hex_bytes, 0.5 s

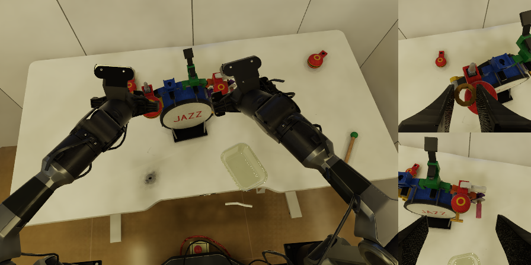R 77 588 387, -24 70 67, 94 -1 34, 86. L -158 591 379, 6 67 74, 100 0 -8, 26. Camera 868, 0 90 43, 100 1 0

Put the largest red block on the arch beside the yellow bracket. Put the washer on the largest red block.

820B038B177C8148A223D82785984E87182D7ABFFF
